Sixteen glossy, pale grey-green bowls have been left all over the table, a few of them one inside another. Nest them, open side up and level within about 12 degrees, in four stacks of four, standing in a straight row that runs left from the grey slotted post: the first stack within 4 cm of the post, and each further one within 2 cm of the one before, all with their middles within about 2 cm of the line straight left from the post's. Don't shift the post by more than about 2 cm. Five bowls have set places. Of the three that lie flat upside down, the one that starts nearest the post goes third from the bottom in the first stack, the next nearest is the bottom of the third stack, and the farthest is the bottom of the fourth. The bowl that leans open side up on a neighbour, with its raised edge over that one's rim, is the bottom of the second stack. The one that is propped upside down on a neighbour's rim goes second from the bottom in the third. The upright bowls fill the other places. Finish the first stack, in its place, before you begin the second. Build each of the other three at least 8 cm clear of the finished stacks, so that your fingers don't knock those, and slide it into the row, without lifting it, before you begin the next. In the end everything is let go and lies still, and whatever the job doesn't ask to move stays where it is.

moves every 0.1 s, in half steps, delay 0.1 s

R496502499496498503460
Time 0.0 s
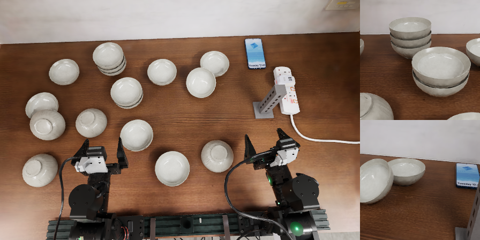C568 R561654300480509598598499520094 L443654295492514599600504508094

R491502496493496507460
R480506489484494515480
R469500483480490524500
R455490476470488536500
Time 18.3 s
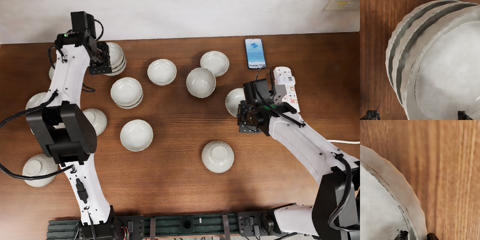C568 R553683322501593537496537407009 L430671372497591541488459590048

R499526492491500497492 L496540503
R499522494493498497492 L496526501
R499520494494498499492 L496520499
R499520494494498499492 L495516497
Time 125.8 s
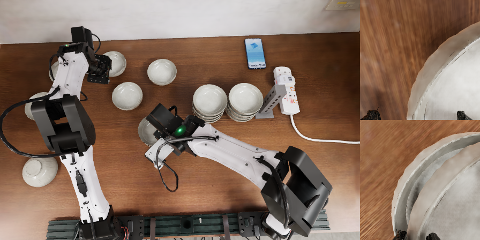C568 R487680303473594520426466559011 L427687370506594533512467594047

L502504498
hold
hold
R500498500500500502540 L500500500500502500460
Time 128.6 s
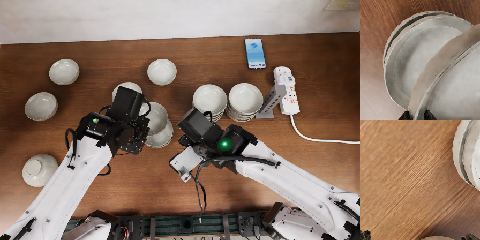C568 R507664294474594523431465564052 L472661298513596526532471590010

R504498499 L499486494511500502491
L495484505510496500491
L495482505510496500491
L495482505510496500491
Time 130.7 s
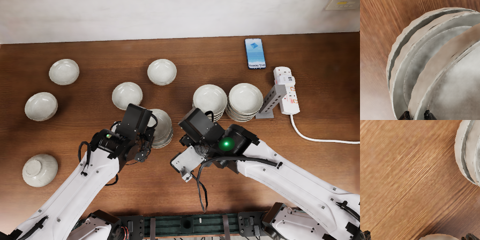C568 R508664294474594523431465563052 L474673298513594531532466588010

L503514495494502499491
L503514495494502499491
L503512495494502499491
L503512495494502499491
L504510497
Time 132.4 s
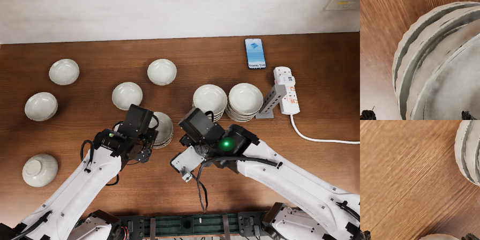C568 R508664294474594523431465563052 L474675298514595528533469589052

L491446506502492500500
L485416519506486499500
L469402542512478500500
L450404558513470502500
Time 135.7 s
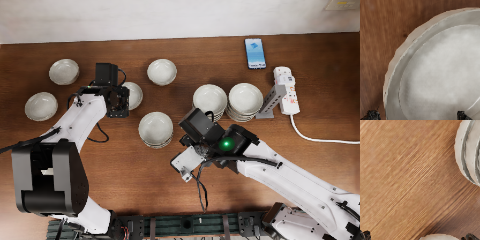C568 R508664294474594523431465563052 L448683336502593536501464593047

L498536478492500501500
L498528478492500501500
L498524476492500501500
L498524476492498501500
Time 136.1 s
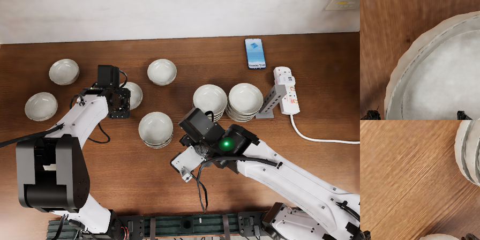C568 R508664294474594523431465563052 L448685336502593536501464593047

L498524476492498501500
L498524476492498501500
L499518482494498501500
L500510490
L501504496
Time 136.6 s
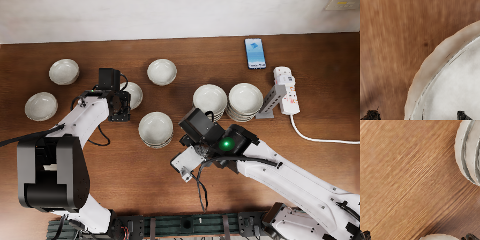C568 R508664294474594523431465563052 L448687334502594533501467594047

hold
hold
hold
L502500500500500498460
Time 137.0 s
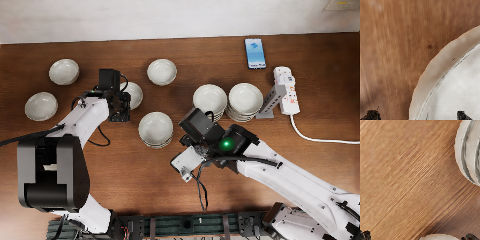C568 R508664294474594523431465563052 L448688333501594533500467594047

L502500500500502500460
L502500500500502500477
L502500500500502500491
L502494498500502500492
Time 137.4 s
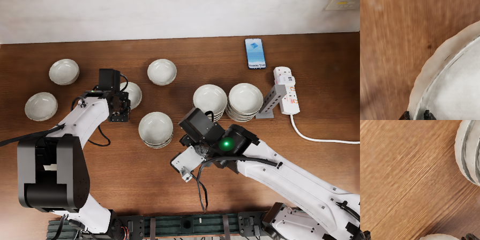C568 R508664294474594523431465563052 L448688334501594533500467594010

L502486498500502500492
L503460493500506500492
L504434489502510500492
L510390488508516501492
L515350495518520499492
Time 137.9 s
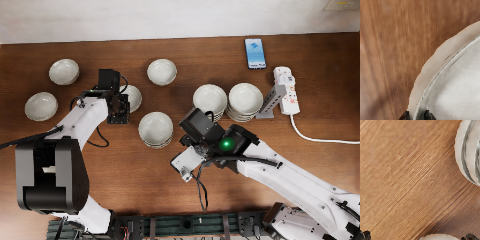C568 R508664294474594523431465563052 L448686327501597525503475597010

L530318497526526497492
L543306490530530497492
L563332466526532495492
L580358449522532496492
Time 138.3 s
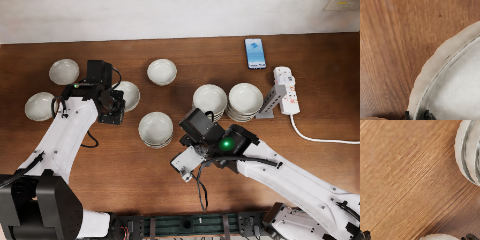C568 R508664294474594523431465563052 L451663322503596529513470595010

L593400428515530495492
L597426417513528494492
L586460415509522494492
L573492411501516496492
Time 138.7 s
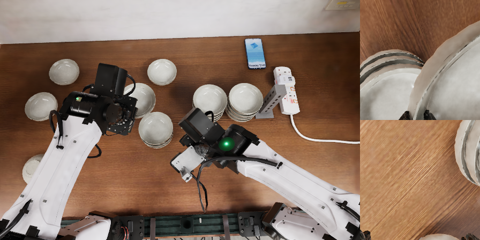C568 R508664294474594523431465563052 L467652308510594532529466590010

L551506432500508498492
L535506447500502498492
L517494470
L508484486506498499492
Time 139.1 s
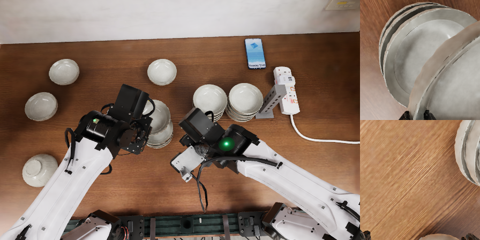C568 R508664294474594523431465563052 L474657299512595527533470590010

L501480496508498499492
L501480496508500499492
L501480496508500497492
L503480495508500497492
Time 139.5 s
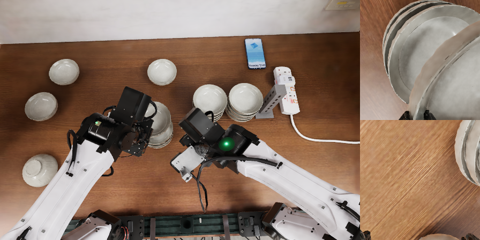C568 R508664294474594523431465563052 L474656298512595528532469590010

L502484498
L502492498
hold
hold
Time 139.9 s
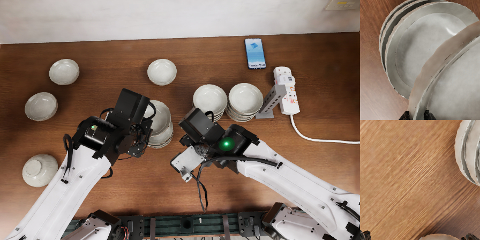C568 R508664294474594523431465563052 L474654298513594531532467589010

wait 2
L500516500
L500534500498502500492
L500550502
L500556502498504498492
L500556502
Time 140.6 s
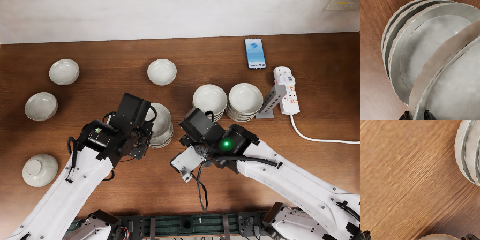C568 R508664294474594523431465563052 L474661298513594531532467589010

L502554500496504499492
L502542500496504499492
L502534502496504499492
L502524502
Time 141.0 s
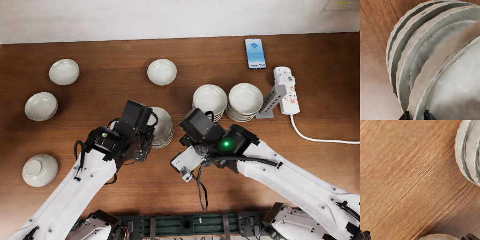C568 R508664294474594523431465563052 L474667297513594531532466588010

L502518502
L502514502
L503512504
L503510504
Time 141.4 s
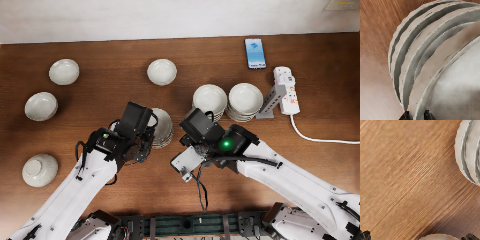C568 R508664294474594523431465563052 L474668297513594531533467588010

L502510502
L500506502
hold
hold
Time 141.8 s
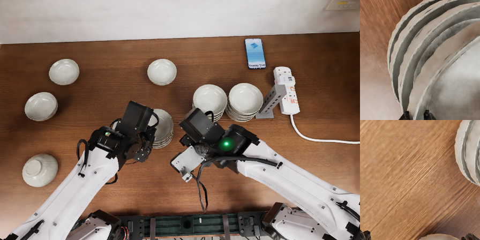C568 R508664294474594523431465563052 L475669298514595529534468588010

hold
hold
hold
R500500500500500500518 L498500500500500502540
R500500500500500500518 L498498500500500502540
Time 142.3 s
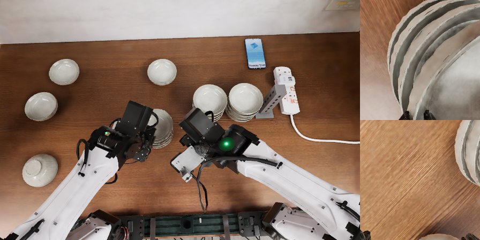C568 R508664294474594523431465563061 L475669298514595529534468588022

R500500500500500500509 L498500500500500502530
L498500500500500500505
L498496500
L498494498
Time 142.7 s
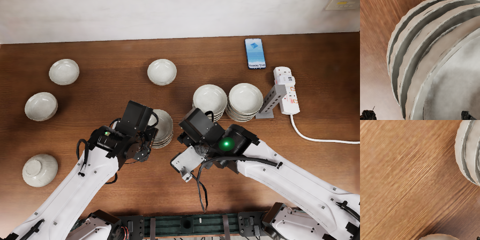C568 R508664294474594523431465563070 L475669298514595529534468588052

L500484498
L500474498
L498458498
L499440504
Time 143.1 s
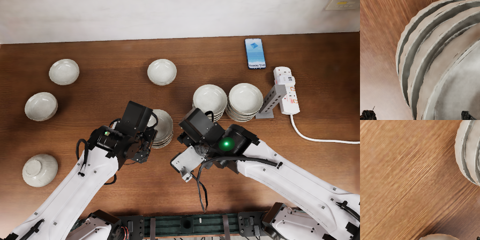C568 R508664294474594523431465563070 L474669296513596526534471589052

R493494495499500496500 L480432504508500501500
R486490490499498494500 L463432499509502504500
R462482480500496490500 L431444492508504509500
R433474476502492487500 L408454488509506515500
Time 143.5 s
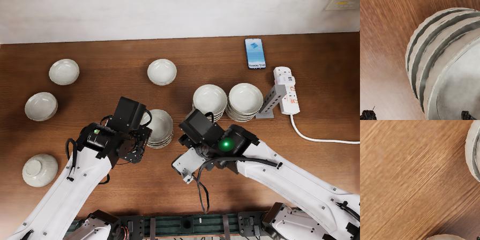C568 R508664291477595520428470563070 L467662294510596525534473590052

R408486466504490477500 L379470481506510519500
R398502462507488470500 L362482476502514524500
R393536473516486463500 L348500469496520525500
R396562484525486459500 L347514461491524526500
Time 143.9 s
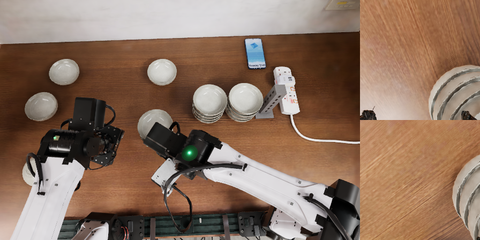C568 R492664283491598518418482554070 L444659292500597526533475591052

R407586515537484455500 L350522456486528523500
R417598535543482456500 L356524457483532519500
R433586557545482459500 L356530459480532514500
R443570567547480465500 L355528465480534512500
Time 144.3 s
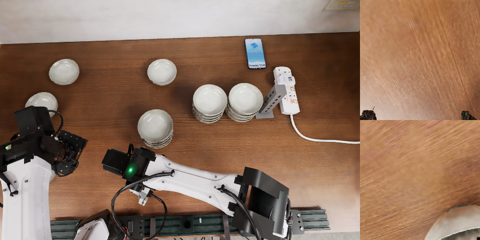C568 R478682284513594533410497544070 L416664283492598517537488592052

R453542563540480474500 L353518474484534511500
R461526556535482479500 L346506481488532510500
R470510536524486487500 L359500485492528510500
R477502520517490493500 L376500488491526508500
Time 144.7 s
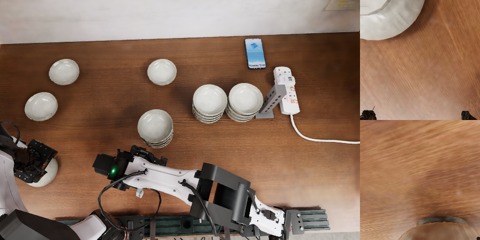C568 R475688292521585548407502537070 L392670277492599508545496589052

R481500509511492496500 L407496492493522507500
R481502506508492499500 L424492495495518507500
R482506503506494499500 L453488500499512506500
R482506501506494499500 L470486503501508506500
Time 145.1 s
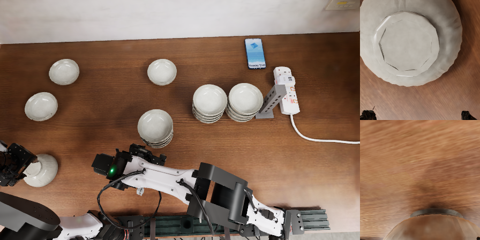C568 R474687293521584550407502536070 L380671275493600505552499585052

R486506501504496499500 L483486505501506504500
R490504500 L485486507
R494502501 L487488506
L489488506
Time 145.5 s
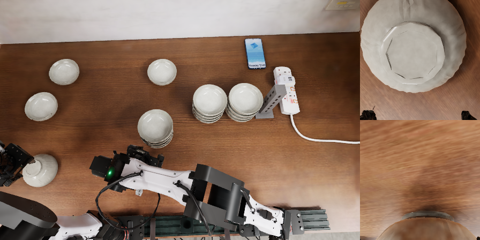C568 R472688293521583552406502534070 L379671276492599506554499584052

L492490503
L496494501
hold
hold
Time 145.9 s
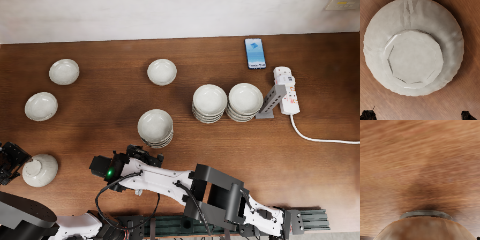C568 R472688293521583552406502534070 L378669276491599507554500584052

hold
R506496513 L500500500500498500525
R514490524 L500500500500498500525
R520488531 L496514501500498500512
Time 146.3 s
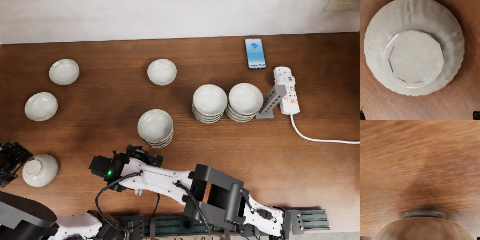C568 R471688294520583553406501533070 L378670276491599506554500584076

R526488534 L490528500
R530488533 L486544501
R534486528 L489556496
R536484532 L497564492
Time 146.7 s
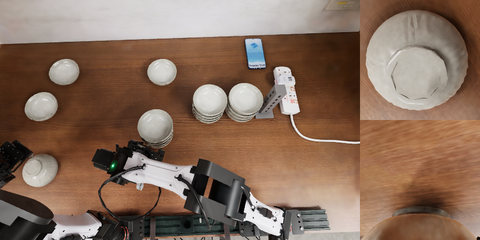C568 R473689298520583552406502533070 L374673277488599508553500585076

R538480540 L502568489495502495500
R543474549 L505562493497502496500
R548474552 L509558492497502494500
R546474551 L513546492497502494500
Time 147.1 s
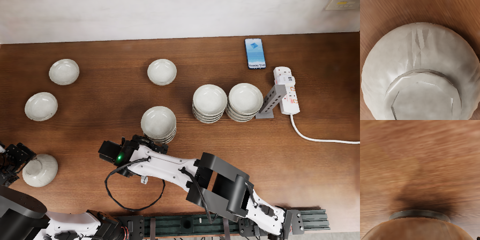C568 R477690305520583552406502533070 L372681277488599507553500585076

R545474547 L515540491497502494500
R543474545 L515528493
R543474545 L515522493
R543474547 L515520493
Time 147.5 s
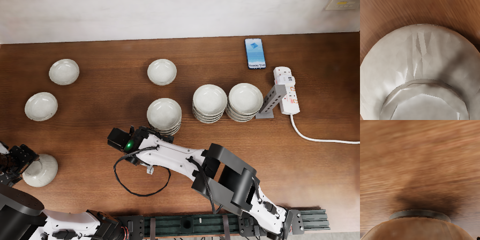C568 R481690312521583552406502533070 L372684277489599507554500584076

R542474543 L515518493
R536474530 L515518493
R533474525 L515518493
R528476521 L511514496
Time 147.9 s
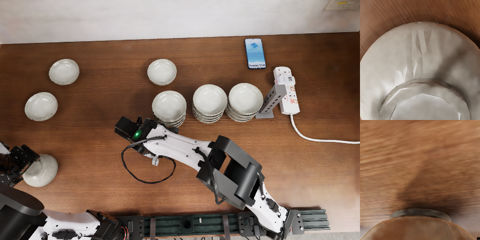C568 R484690318521583552406503533070 L373685277490599506554500584076

R528476521 L506508499
R528476521 L502504500
R527476515
R522482508
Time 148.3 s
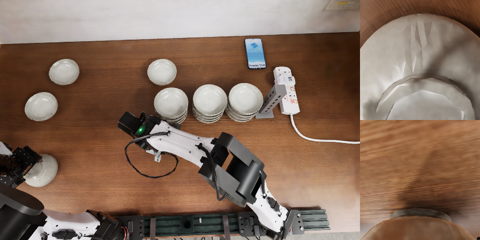C568 R486690321521583552405503532070 L374686276491599506554500584076

R519488505
R519492503
R518492501
R518488501
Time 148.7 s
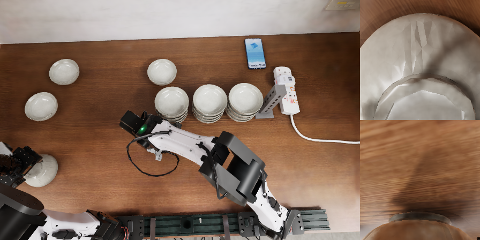C568 R486691321520582553405503532070 L374686276491599506554500584076

R518486499
R516486499
R516486499
R516486501
R514486501
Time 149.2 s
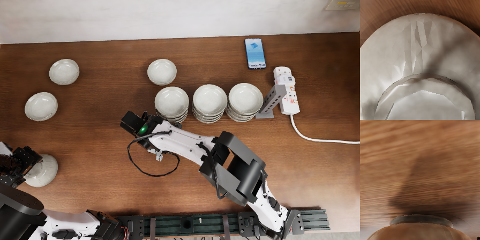C568 R487691321521583552405503532070 L374686276491599506554500584076

R511486502
R505488503
R500492502
R500496500
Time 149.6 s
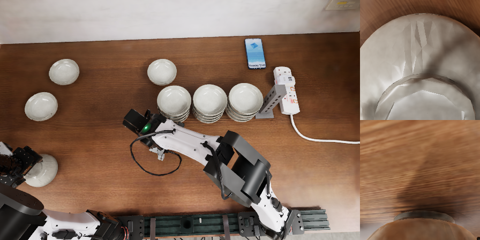C568 R488690321520583552406502533070 L374686276491599506554500584076

hold
hold
R496496491500500500506 L500500500500500500460
R492496481500502502506 L500500500500500500460
R484492466498506511500 L502500500500500500460
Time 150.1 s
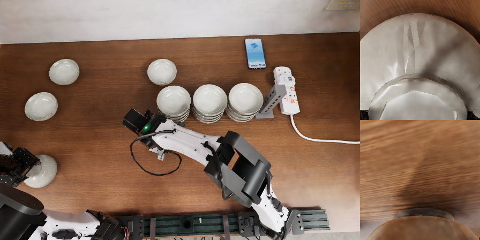C568 R488689321519583552406501533076 L374686276491599506554500584056

R477492453496510521500 L500500500500500500460
R468490435490516536500 L502492500500500500460
R459490422485520550500 L502486502502498502490
R459486428481526564500 L512464510511496502490
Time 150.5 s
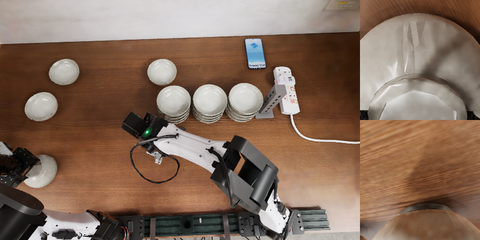C568 R486685315511586550409489540076 L374686276491599506554500584056

R461484432479530573500 L522442520519494503490
R475480440475532576500 L546412538535492504490
R486476444473532576500 L562388560552490505490
R497472452469532577500 L596382580566492496490
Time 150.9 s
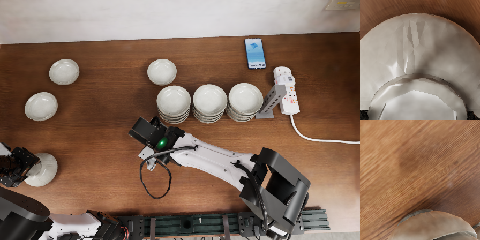C568 R483679307483587547427457553076 L378678278488598516551492586056

R507470460469532577500 L621388598577494488490
R515470469468530579500 L645404604583500475490
R519472470465526577500 L659412603585506464490
R524472473463520578500 L672422597581516453490
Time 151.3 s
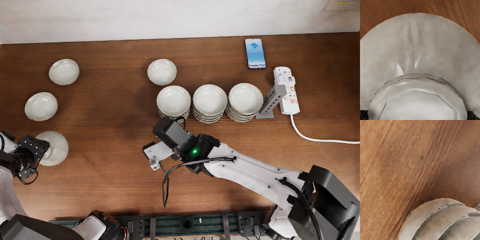C568 R488670306455576547462436567076 L397665292491585552550458576057

R524470475461516578500 L681424591577522445490
R524468475460510580500 L690428581568532437490
R524468473458504581500 L696428570560540430490
R526466473453498580500 L697432556550550426490
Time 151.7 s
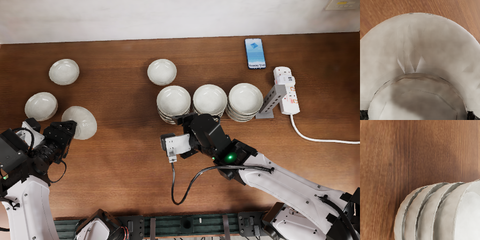C568 R496661308431554548500433575076 L422656308516558580546424546057

R528462473450492580500 L699434541539556426490
R530456472448482581500 L698438527527564426490
R531452470443474579500 L696442517515570428490
R534450465438464572500 L689456502500576433490
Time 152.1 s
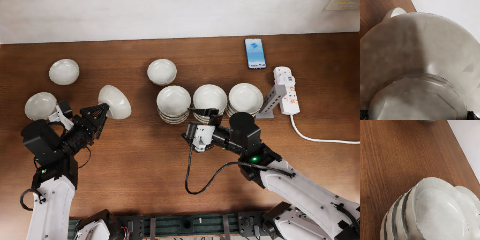C568 R506651311415525545528450582076 L451646318555525580531405509057

R538446463433456567500 L683460491491578441490
R534454461433452555500 L662464483487574452490
R527468460430450541500 L639466481483568462490
R518482464436454528500 L603462483485554474490
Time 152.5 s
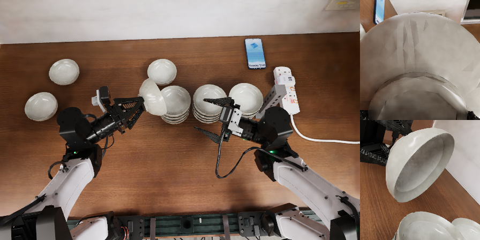C568 R514640310405503530529478593076 L478643318584508553508400502057

R511480474447460520500 L579452490492544481490
R501486484463470511500 L548454493500530488490
R496494489474478505500 L530464495501518494490
R493502495484484503500 L515470495501512496490
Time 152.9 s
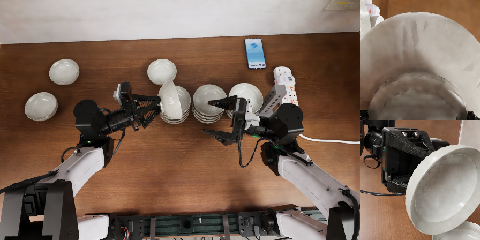C568 R517637307402500518518497598076 L486641317592504540501400507057

R494504499488490502500 L514470498506510497490
R494504503490492502500 L514470498506508499490
R495506505492492499500 L512470500506508499490
R495502505494494501500 L510474498506506499490
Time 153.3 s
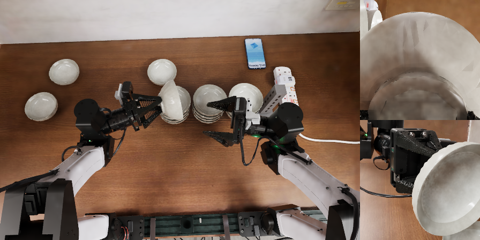C568 R516638306401500515515501599076 L487640317593503538500400507057

R496500503 L506482497506504499490
L504488497
L502490500
L500492500
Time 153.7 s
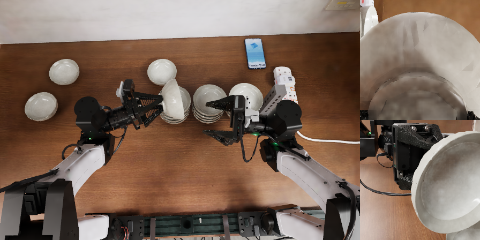C568 R516638307401499514513503599076 L488638317593502536500400506057

L500494500
L500496500
hold
hold
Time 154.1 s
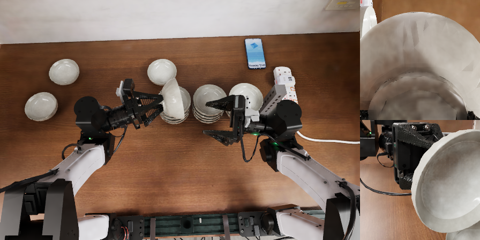C568 R516638307401499513513503599076 L488638317593502536500400505057

hold
R484502503502500500476
R469502506500498500476
R455504508500498500489
